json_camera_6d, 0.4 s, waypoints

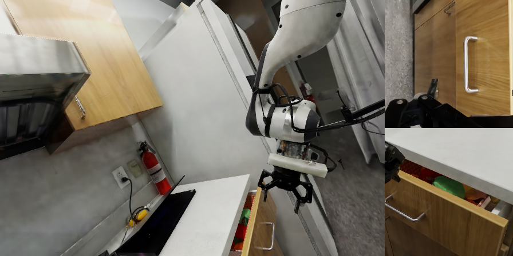R 287 260 516, -17 98 5, -87 -17 46, 84. Camera 565, -44 -90 -7
{"arm": {"position": [0.287, 0.260, 0.516], "rotation": [-0.463, -0.034, -0.886, -0.870, -0.175, 0.462], "gripper": 0.084}}

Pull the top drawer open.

{"arm": {"position": [0.284, 0.288, 0.519], "rotation": [-0.458, -0.033, -0.888, -0.871, -0.182, 0.456], "gripper": 0.041}}
